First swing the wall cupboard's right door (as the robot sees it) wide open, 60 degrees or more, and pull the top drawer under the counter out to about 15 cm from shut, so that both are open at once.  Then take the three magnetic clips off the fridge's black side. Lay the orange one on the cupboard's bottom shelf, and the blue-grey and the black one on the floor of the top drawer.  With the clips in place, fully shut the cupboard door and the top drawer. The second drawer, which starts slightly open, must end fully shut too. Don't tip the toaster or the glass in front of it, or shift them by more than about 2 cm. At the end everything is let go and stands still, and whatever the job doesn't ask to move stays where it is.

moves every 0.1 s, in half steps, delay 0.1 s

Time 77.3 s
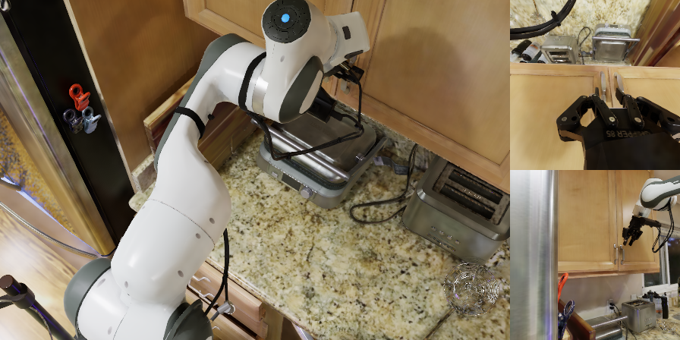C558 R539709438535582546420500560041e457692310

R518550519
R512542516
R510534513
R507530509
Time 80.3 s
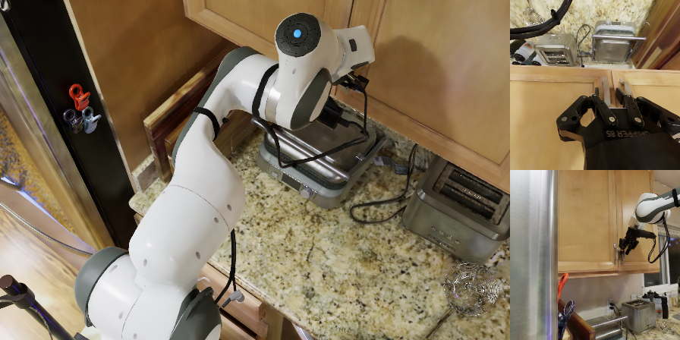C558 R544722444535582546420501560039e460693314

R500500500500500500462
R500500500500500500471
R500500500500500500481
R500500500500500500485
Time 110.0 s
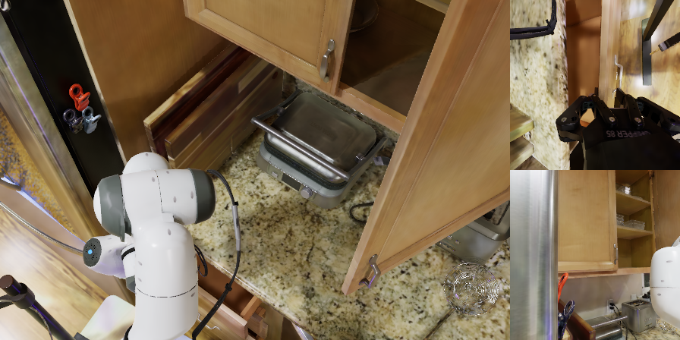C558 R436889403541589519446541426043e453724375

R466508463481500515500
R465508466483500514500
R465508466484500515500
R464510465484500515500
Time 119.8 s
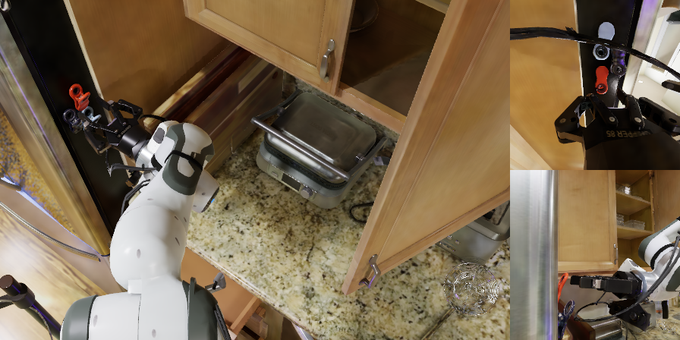C558 R404745447421485560440498420048e459693306

R468500543
R470502539
R473504537
R474506538
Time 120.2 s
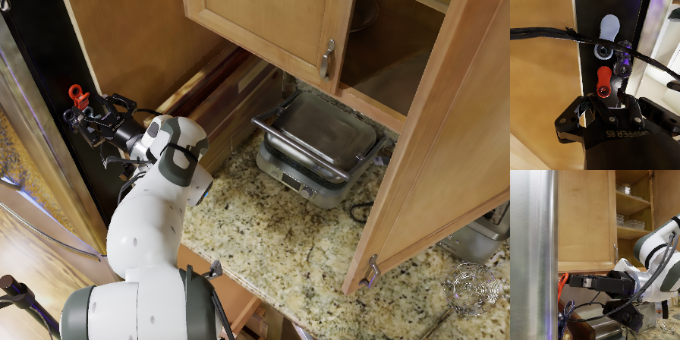C558 R401744450421484559440498420048e458692310

R474506538
R476506537
R481508533
R484510531
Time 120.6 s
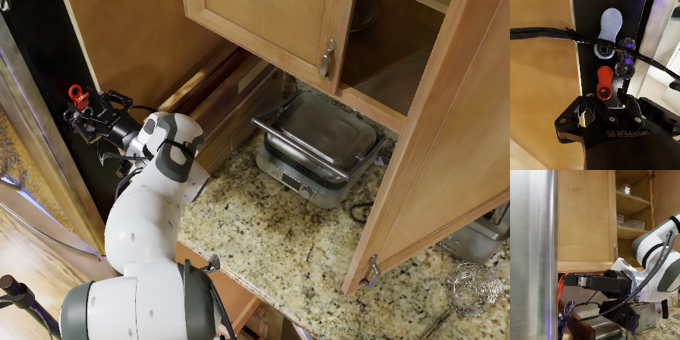C558 R398743452421483558441498419048e458692312

R487512528
R490512526
R490512526
R490512526
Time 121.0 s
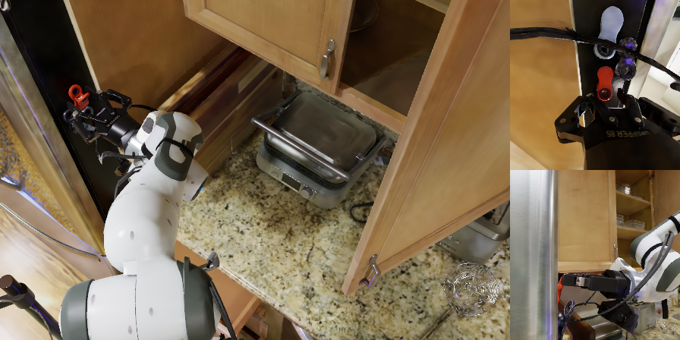C558 R398743452421483558441498419048e458692313

R490510523
R494508518
R497504510
R501502504
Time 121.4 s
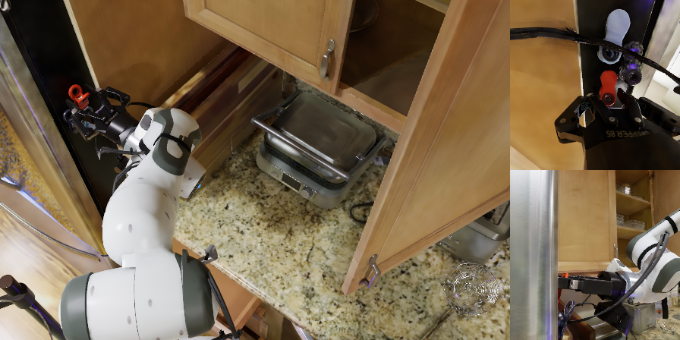C558 R396745455421484559440499420048e457693315

hold
R502496496
R502496496
R503496495
R503496495
R503498495
R503498495
R503498495
R503498495
R503498495500500500460
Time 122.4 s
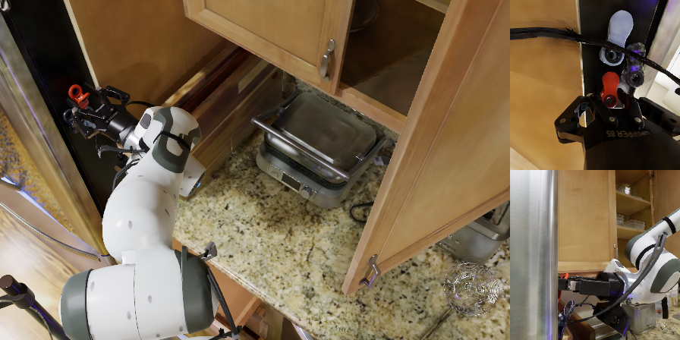C558 R396745456421484559440500420048e457693316

R502498496500500500460
R502500496500500500460
R502502496500500500465
R501502494500500500467
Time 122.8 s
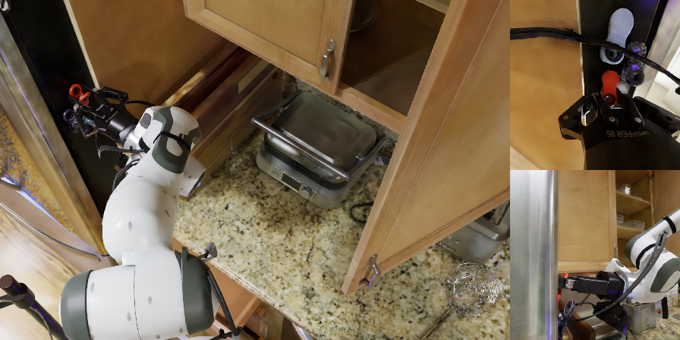C558 R396745456421484559440500420033e457693316

R501502494500500500467
R502502496500500500467
R502500496
hold
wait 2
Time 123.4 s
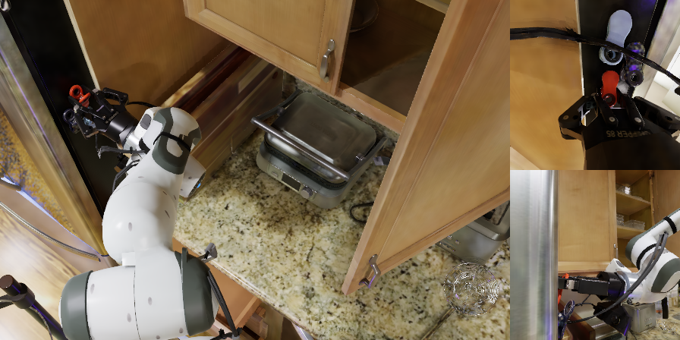C558 R397745455421484559440500420033e457693316

R517498486
R533496477
R542494469
R533494474
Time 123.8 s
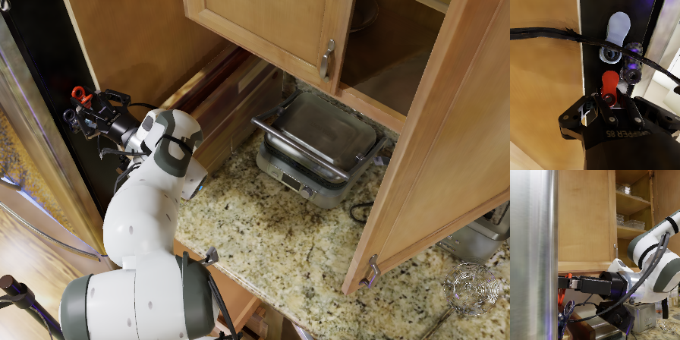C558 R399745454422485560439500421033e457693314

R526492472
R517492473500494500490
R514494476498492501490
R513494477498492501490
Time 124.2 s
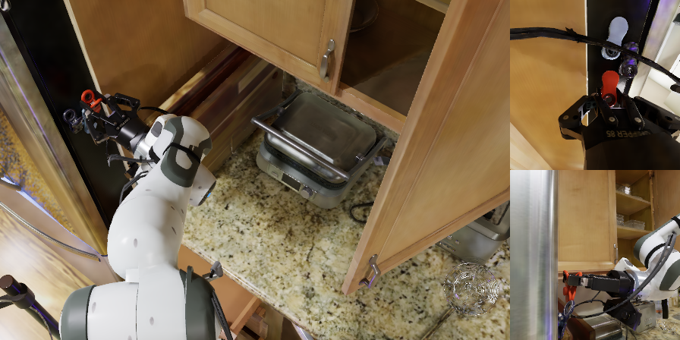C558 R404744451423485562438501422033e458692309

R511494478500492503490
R511494481500492503490
R509494483497492502490
R508494484497492502490
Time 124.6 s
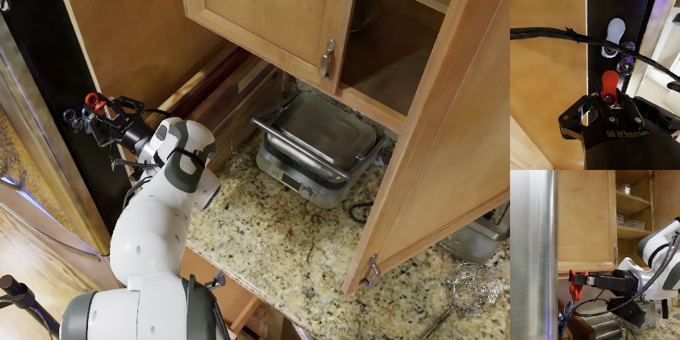C558 R407744449423485561438501422033e459693307

R503494488497492502490
R500494490498492501490
R497496492498492501490
R496496495498492501490
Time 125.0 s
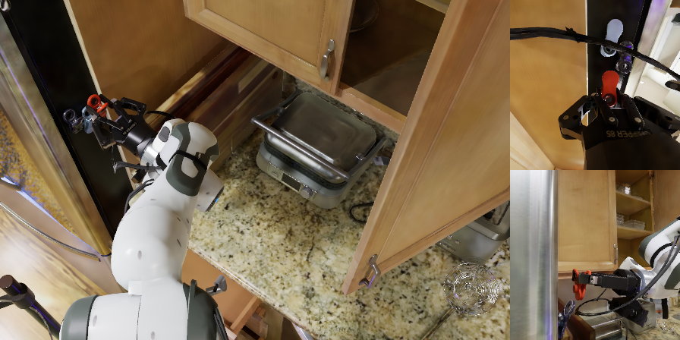C558 R408744448423485561438501422032e459693305

R496496495498494501490
R496496495500494503490
R498496497500494503490
hold
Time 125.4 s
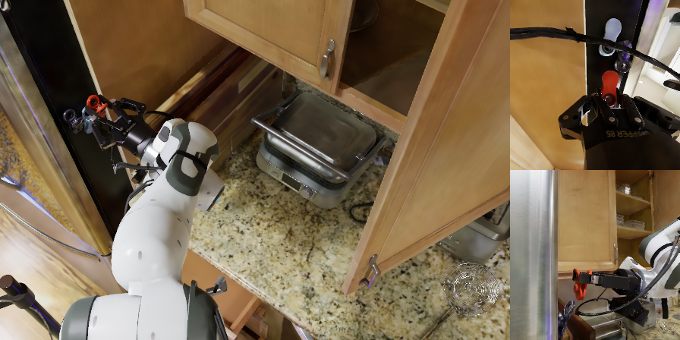C558 R408743447422485560439501421032e459693305

hold
R501502504
R499502506
R499502506
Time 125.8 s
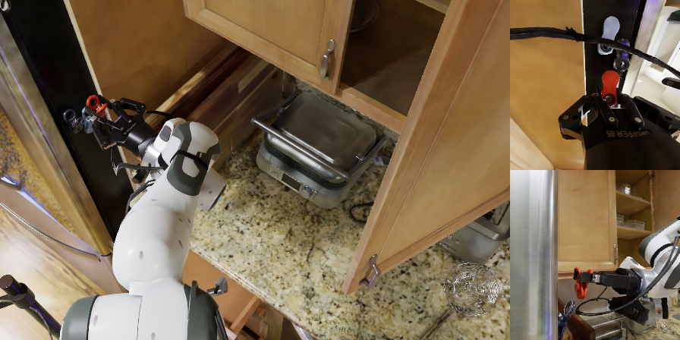C558 R408743446421484559440500420032e459693305

R499502506
R522504508485496494490
R546504509471490490490
R572502514459490484490
R589496519455494482490
R595494519454500481490
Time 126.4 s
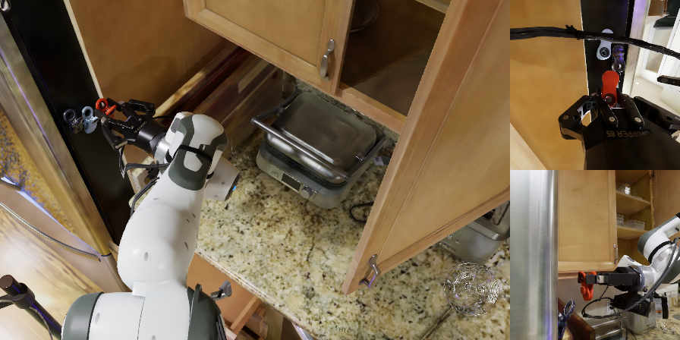C558 R414746446416496555446491416032e460693305

R593494518455504479490
R568492515466506483490
R567492513469510484490
R573496511468512482490
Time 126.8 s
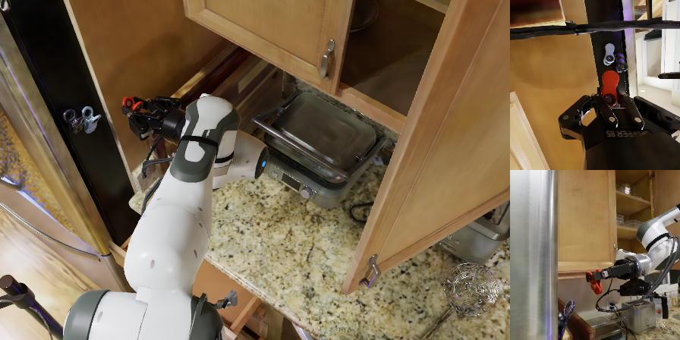C558 R428746448417516553445478420032e460693304

R564496510473510486490
R574490510475514484490
R582490509472518484490
R574490510476518486490
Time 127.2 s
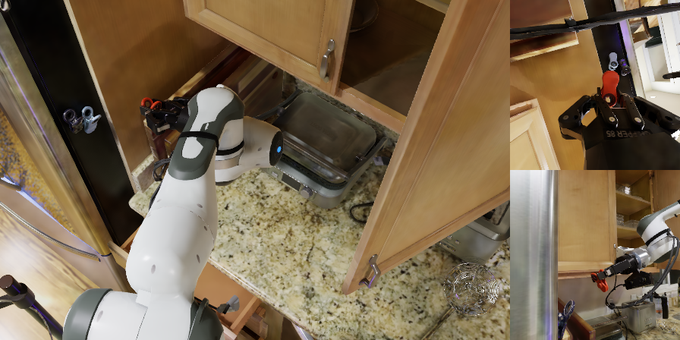C558 R439748448421531552440470426032e460693303

R579486509478520485490
R582486506478522485490
R576486506478520485490
R582482504479522486490
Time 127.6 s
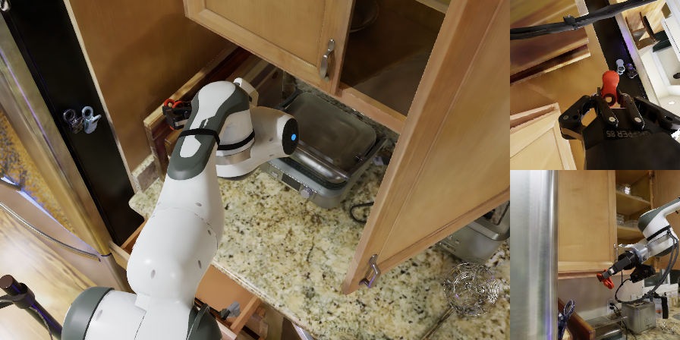C558 R450749448427543553432465435032e459693303

R585480504480524485490
R581480505482524487490
R584478502483526485490
R585476501483528485490
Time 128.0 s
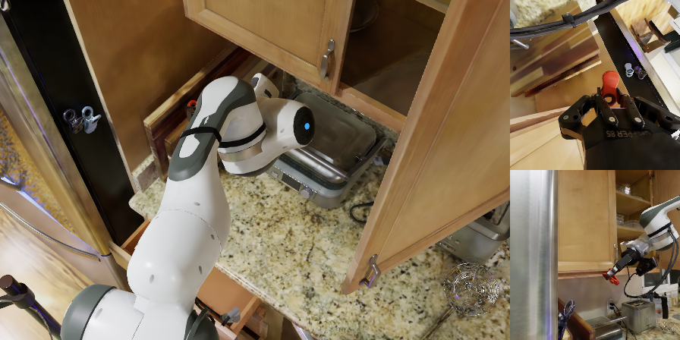C558 R465749447437556554422463449032e459693303

R580476500483528485490
R581472499485528484490
R583470498486530486490
R578470499488528484490
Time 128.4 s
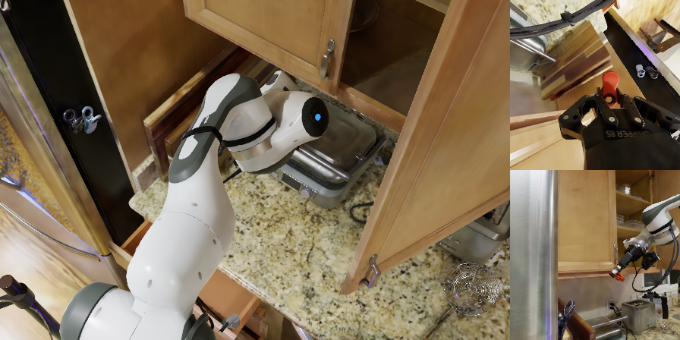C558 R479748445449566555414464464032e458693302

R580468495489530486490
R582466494489530486490
R577466494490530485490
R579462493490530485490
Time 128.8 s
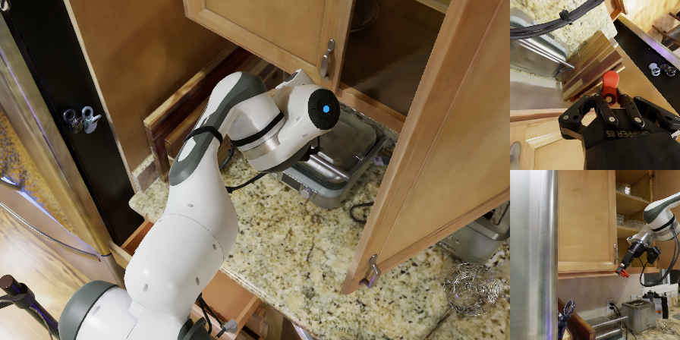C558 R491747442460574555408467478032e457693302

R579460490493532485490
R576460493493530485490
R577458490494530487490
R579458490494530487490
